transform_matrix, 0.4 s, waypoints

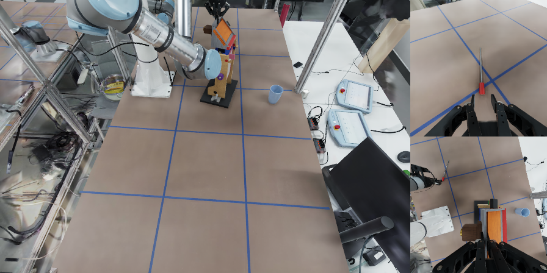R 413 -18 458, 3 -3 -100, 97 -26 3, 7. L 138 365 62, 25 40 -88, 85 -52 0, 43. Camera 414 -1141 1008, -3 58 -82, 100 6 0
right matrix: 0.257 0.966 0.029 0.413 0.966 -0.256 -0.025 -0.018 -0.017 0.035 -0.999 0.458; gripper: 0.007
left matrix: 0.460 0.852 0.249 0.138 0.753 -0.523 0.400 0.365 0.471 0.003 -0.882 0.062; gripper: 0.043

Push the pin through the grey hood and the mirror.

right matrix: 0.257 0.966 0.030 0.413 0.966 -0.256 -0.026 -0.019 -0.017 0.036 -0.999 0.458; gripper: 0.000
left matrix: 0.467 0.847 0.253 0.151 0.749 -0.531 0.397 0.385 0.471 0.004 -0.882 0.018
